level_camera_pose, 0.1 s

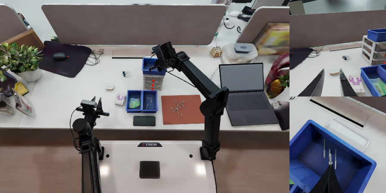R 80 726 621, -31 78 54, 87 0 49, 1. L -249 744 401, 17 -2 98, 98 4 -17, 22. Camera 937, 0 87 49, 100 0 0
R520681405469578554587500549001 L438686350517498598598504483022

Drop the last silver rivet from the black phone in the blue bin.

R519680406468577556587500550000 L438686350517499598598504483022
